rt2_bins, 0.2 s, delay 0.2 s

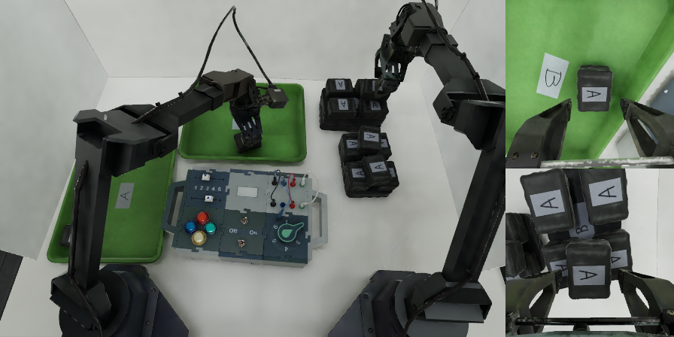R 548 -317 144, 1 1 -100, 98 -18 1, 66. L 443 41 65, 0 -1 -100, -94 -34 1, 66. Camera -3 0 746, 44 3 -90, 1 -100 -2

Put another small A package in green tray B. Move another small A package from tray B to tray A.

0 128 128 126 128 128 128 0 129 128 123 128 128 128 0
